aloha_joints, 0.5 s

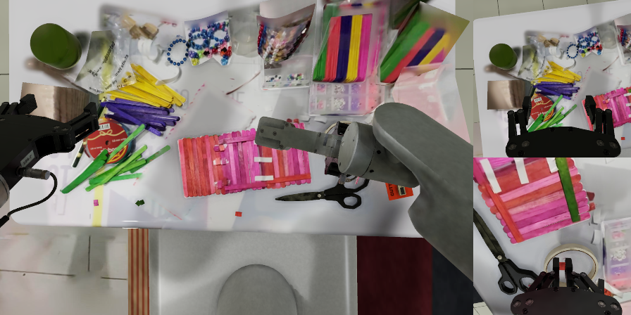R joints 21 22 -64 -68 -20 47 42, 317 -142 42, 5 2 -100, 97 -23 5, 8. L joints 19 30 9 -124 -49 60 28, 360 229 276, 57 -9 -82, -14 -99 1, 69. Camera 304 -2 706, 0 4 -100, 0 -100 -4
[0.338, 0.531, 0.153, -2.165, -0.850, 1.043, 0.494, 1.00, 0.364, 0.385, -1.112, -1.183, -0.344, 0.815, 0.730, 0.11]

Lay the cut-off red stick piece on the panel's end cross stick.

[0.338, 0.531, 0.153, -2.165, -0.850, 1.043, 0.494, 1.00, 0.565, 0.146, -1.306, -0.808, -0.431, 0.534, 0.866, 0.06]
